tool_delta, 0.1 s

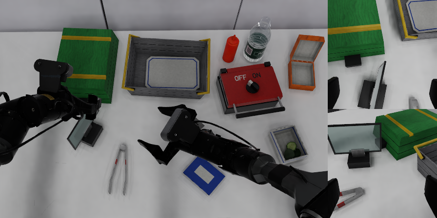R -24 787 322, -80 38 47, 50 -1 86, 92. L -202 745 375, 24 80 54, 96 -13 -24, 95. Camera 924, 0 90 43, 100 0 0

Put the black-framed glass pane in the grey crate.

R500500500500500500501 L478495497500498512501
